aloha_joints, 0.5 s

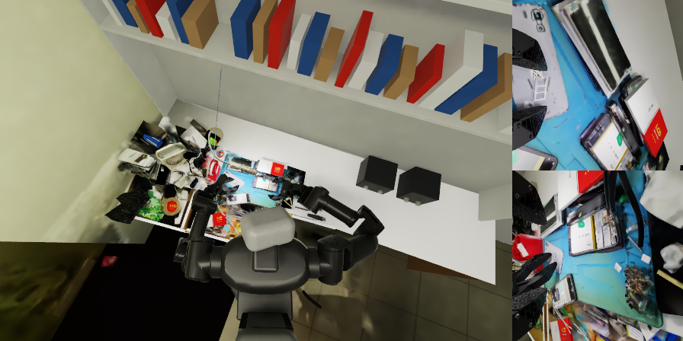R joints -32 -54 57 -119 144 -38 -20, 384 -48 107, 22 69 -69, -95 31 0, 82. L joints 3 24 -8 -101 -9 34 -47, 446 175 15, 45 -55 -70, -77 -63 0, 46. Camera 53 19 1369, 33 1 -94, 1 -100 -1
[0.044, 0.425, -0.145, -1.762, -0.149, 0.598, -0.825, 0.50, -0.555, -0.944, 0.996, -2.069, 2.515, -0.663, -0.356, 0.89]

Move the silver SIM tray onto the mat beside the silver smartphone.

[0.035, 0.418, -0.154, -1.741, -0.153, 0.594, -0.819, 0.26, -0.555, -0.944, 0.996, -2.069, 2.515, -0.663, -0.356, 0.89]
